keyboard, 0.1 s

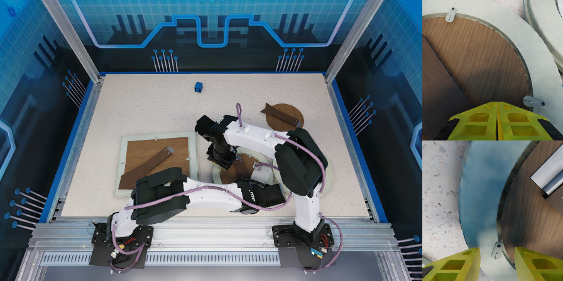R 34 802 357, -1 100 -2, 84 0 -55, 27. L 162 807 286, 26 73 64, 93 0 -38, 0. Camera 844, 0 87 50, 100 0 0

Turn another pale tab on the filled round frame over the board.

R> f1
